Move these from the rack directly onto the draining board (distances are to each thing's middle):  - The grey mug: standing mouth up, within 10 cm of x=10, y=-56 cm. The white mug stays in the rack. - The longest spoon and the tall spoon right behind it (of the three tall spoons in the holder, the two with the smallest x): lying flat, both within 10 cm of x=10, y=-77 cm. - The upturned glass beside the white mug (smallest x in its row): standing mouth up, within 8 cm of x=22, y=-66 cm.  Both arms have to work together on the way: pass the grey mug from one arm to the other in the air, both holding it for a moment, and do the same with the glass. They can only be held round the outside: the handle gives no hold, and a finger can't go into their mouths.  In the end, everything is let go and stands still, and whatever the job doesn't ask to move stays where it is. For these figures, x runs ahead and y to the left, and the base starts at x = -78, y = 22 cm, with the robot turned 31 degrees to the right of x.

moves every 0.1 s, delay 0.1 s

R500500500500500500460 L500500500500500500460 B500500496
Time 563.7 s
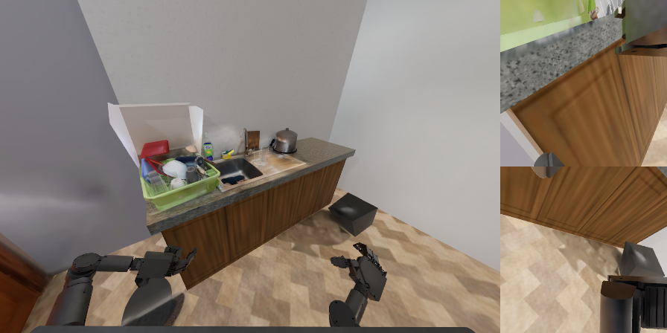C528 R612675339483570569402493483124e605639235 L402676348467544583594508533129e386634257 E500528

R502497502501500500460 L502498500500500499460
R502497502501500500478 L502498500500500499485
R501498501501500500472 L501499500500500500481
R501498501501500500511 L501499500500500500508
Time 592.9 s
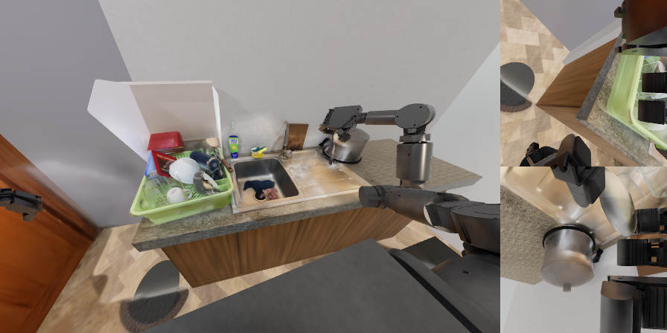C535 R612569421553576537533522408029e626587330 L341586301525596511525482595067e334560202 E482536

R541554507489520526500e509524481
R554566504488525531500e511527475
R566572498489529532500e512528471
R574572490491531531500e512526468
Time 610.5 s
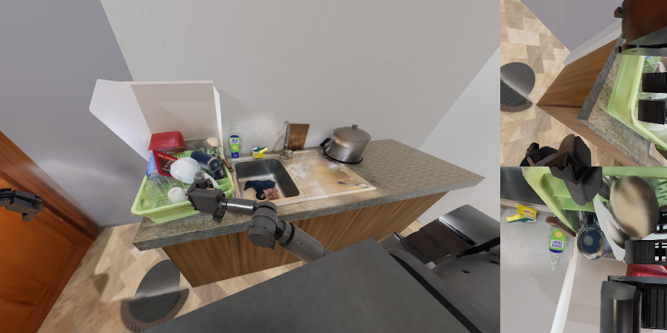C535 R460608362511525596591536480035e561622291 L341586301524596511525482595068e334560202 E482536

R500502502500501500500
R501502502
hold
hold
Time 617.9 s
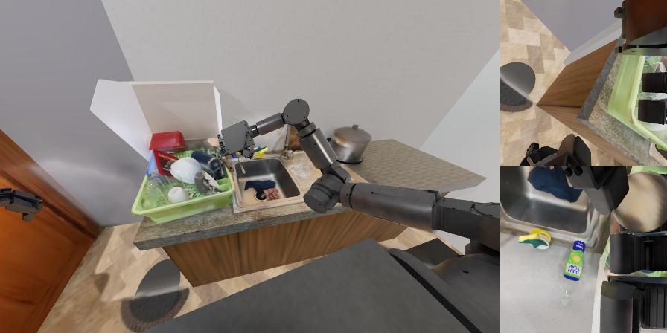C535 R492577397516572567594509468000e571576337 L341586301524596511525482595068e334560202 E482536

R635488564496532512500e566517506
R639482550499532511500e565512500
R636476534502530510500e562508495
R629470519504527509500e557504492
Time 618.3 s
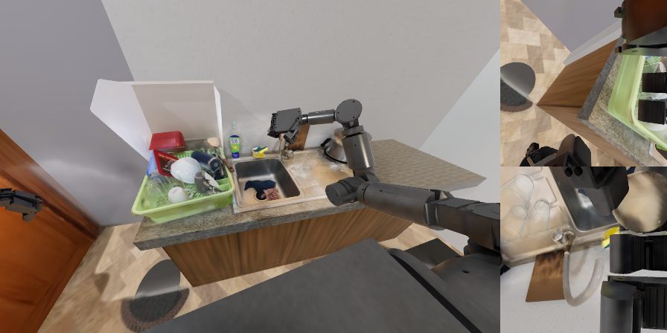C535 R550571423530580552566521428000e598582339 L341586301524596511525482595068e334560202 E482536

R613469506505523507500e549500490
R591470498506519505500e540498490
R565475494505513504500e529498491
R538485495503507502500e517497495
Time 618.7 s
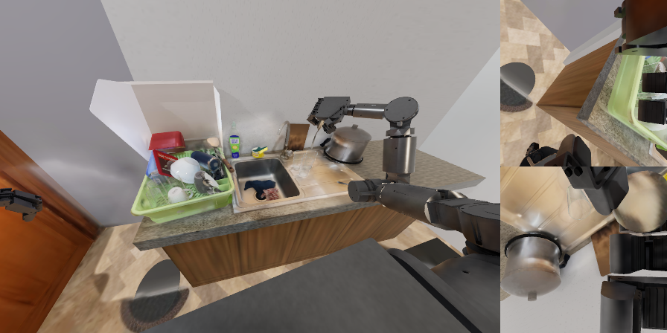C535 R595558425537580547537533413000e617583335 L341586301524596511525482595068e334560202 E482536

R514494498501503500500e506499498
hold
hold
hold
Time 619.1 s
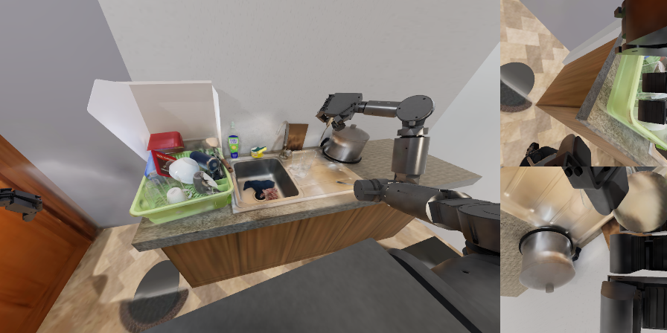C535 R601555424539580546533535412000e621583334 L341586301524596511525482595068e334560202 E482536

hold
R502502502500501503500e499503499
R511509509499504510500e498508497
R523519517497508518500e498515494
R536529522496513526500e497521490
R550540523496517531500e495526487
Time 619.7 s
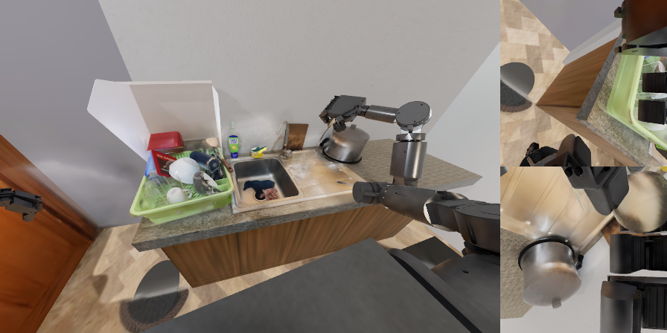C535 R608561429526587541517538409000e620587332 L341586301524596511525482595068e334560202 E482536

R564555521496522534500e494529484
R573567513496525534500e494531481
R580579503495527533500e494529480
R579584491495528531500e494526480
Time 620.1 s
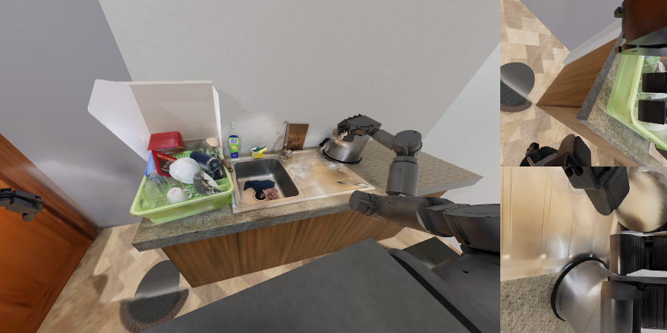C535 R638586437491594533467528410000e618599325 L341586301524596511525482595068e334560202 E482536

R574584480496527527500e494524480
R563577474496524521500e495519482
R546560474497519516500e496514487
R526536483498511509500e497508492
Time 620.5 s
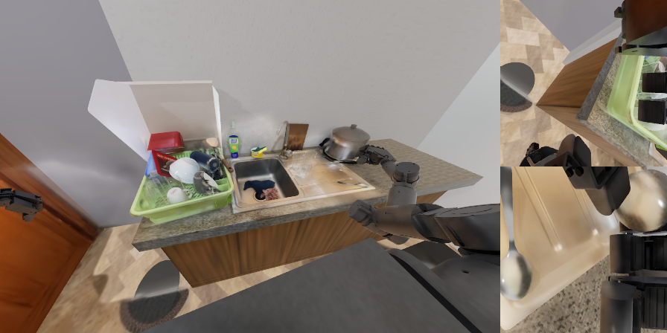C535 R668620428469588535429503430000e616608318 L341586301524596511525482595068e334560202 E482536

R509513494499504503500e499502497
R501502499
hold
hold
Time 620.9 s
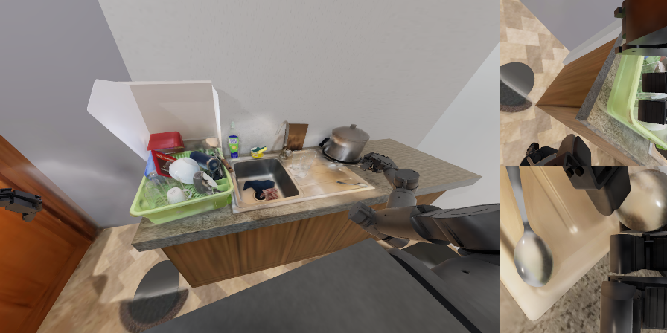C535 R672627425466587536425498434000e615610316 L341586301524596511525482595068e334560202 E482536

hold
R500503500e501499500
R500510501499499501500e504499500
R499519501499498502500e507497500
R499524501499498502500e508497500
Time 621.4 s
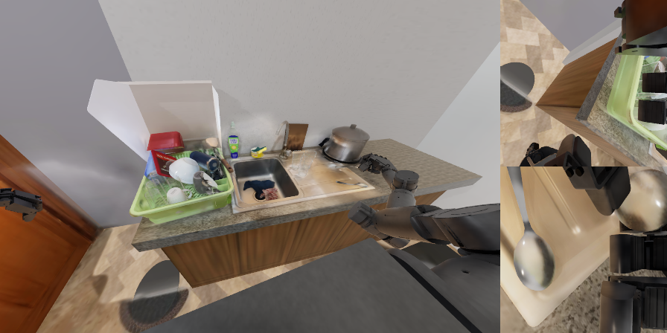C535 R671630426466587535425497433000e616610316 L341586301524596511525482595068e334560202 E482536

R499524501499498503500e509496500
R500523500500499503500e509496500
R501518499501500504500e508497499
R500514499501501503500e506497500
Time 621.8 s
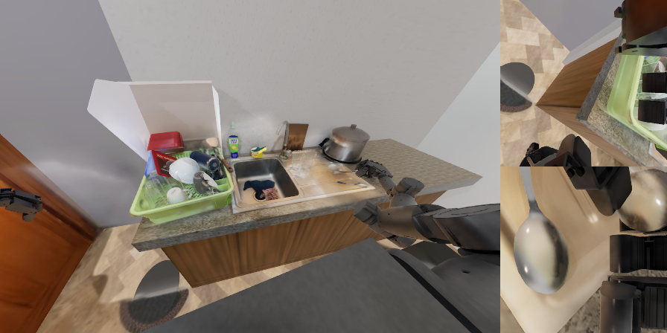C535 R671641426462587533427494432000e619608316 L341586301524596511525482595068e334560202 E482536

R501507500e503498500
R500503500e503499500
hold
hold
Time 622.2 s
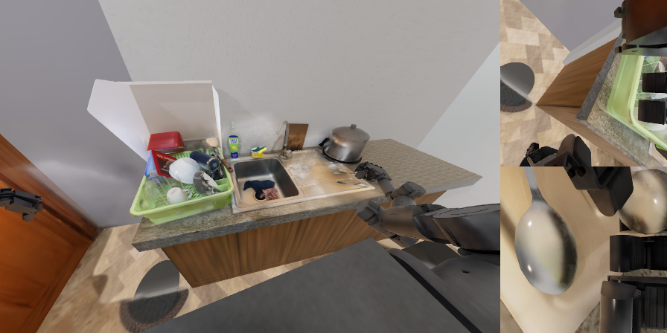C535 R671643425461586534426493433000e620608316 L341586301524596511525482595068e334560202 E482536

hold
hold
R500500500500500501540
R500500500500500501540
R500500500500500500519
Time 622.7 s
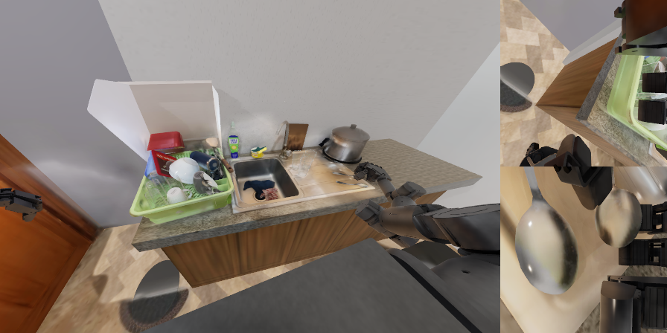C535 R671643425461585535426493433028e620608316 L341586301524596511525482595068e334560202 E482536

hold
hold
hold
hold
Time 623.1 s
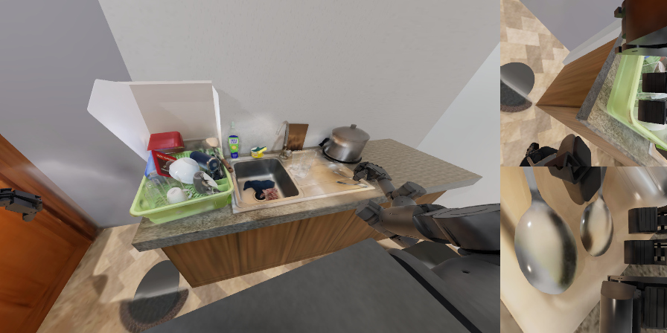C535 R671643425461585535426493433037e621608316 L341586301524596511525482595068e334560202 E482536

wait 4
R500495501500498499500e503499500
R498482505500495497500e509497499
R493467510500491494500e514494499
R487460511499487492500e519491499
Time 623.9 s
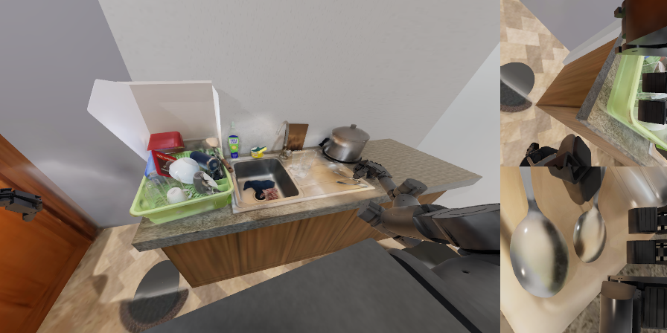C535 R670638427460586532430494429039e623607315 L341586301524596511525482595068e334560202 E482536

R479460511497485491500e522489499
R473466509495485491500e521489498
R470474507495486492500e518489499
R473484503495489494500e513491499
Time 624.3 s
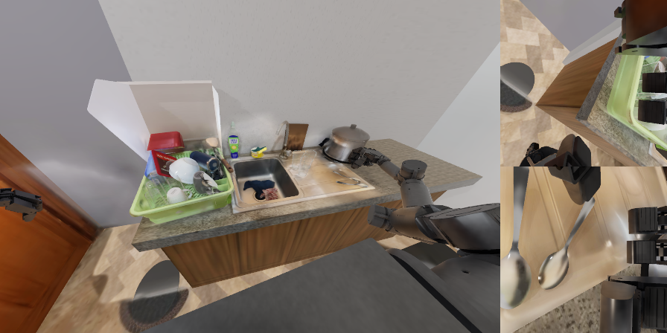C535 R660622431464591520447498415039e631603315 L341586301524596511525482595068e334560202 E482536

R483492501496494497500e508495499
R495498500499498498500e503498500
hold
hold
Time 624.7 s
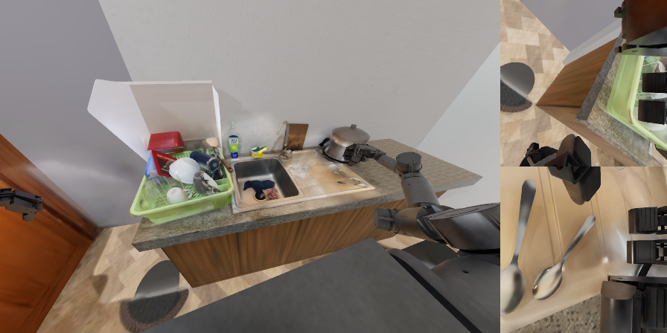C535 R654619432468594513454497411039e635600315 L341586301524596511525482595068e334560202 E482536

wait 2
B502494497
B504490493
B505485491
B506482489
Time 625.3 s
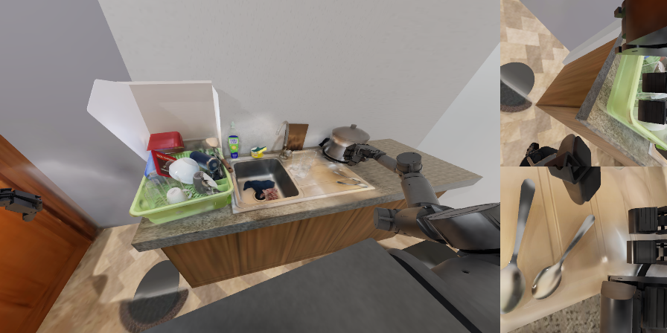C535 R654619432468594513454497411039e635600315 L341586302524596511525482595068e334560203 E482536

B506480490
B506480488
B506480488
B506480488
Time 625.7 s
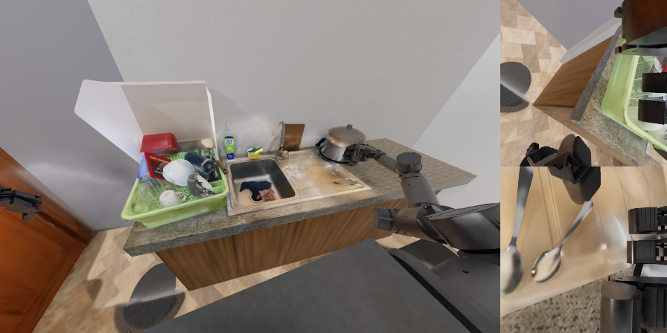C537 R653626430468594513454497411039e634608312 L340593298524596511525482595068e333567200 E482536

B505480488
B505480488
B505480488
B506480488
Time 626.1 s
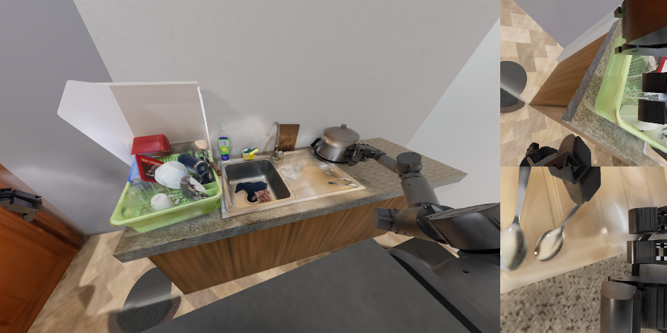C536 R656615426468594514453497412039e636597309 L342582300525596511526482595068e333556201 E482536

B506480487
B506480488
B506480488
B506480488
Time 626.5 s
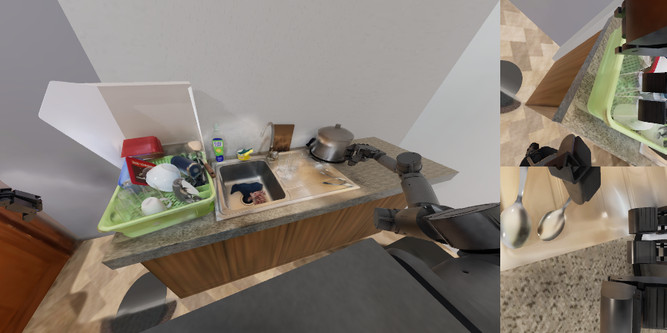C536 R658617426468594514453497412039e638599309 L344584300525596511526482595068e335558202 E482536

B506481488
B506481488
B506481488
B506480488
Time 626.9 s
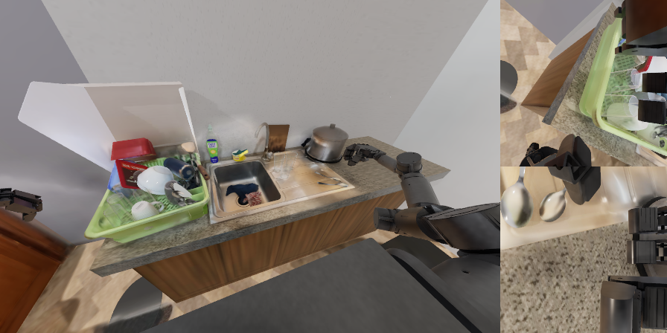C536 R654619431468594513454497411039e635600313 L341586300524596511525482595068e334560201 E482536

B506480488
B506480487
B505480487
B505480488
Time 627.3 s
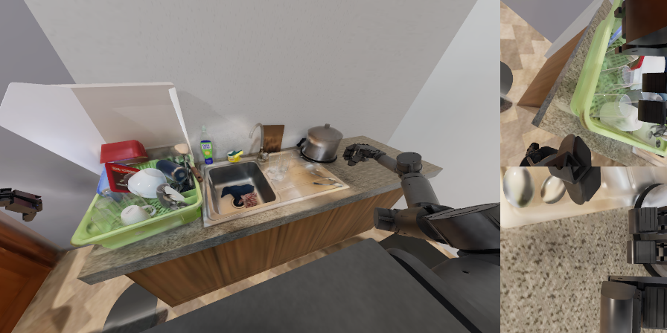C536 R656618433468594513454497411039e637600316 L343585303525596511525482595068e336559204 E482536

B505480488
B506480488
B506480488
B506480488
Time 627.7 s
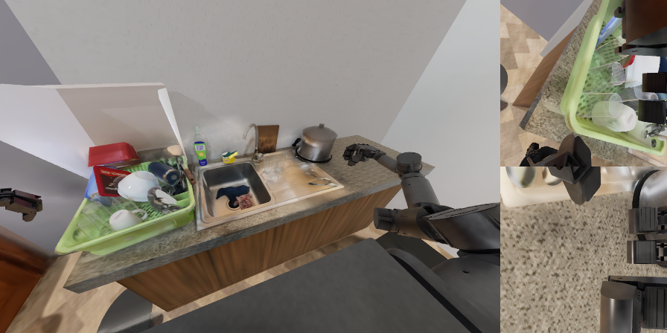C536 R654620432468594514454497411039e634602315 L341587304525596511525482595068e333562205 E482536

B506480488
B506480488
B506481488
B506481488
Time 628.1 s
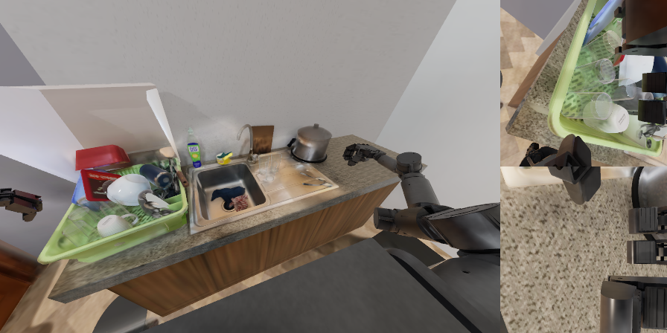C536 R656618429468594514453497412039e636600312 L342585301525596511526482595068e334560203 E482536

B506481487
B506480488
B506480488
B506480488
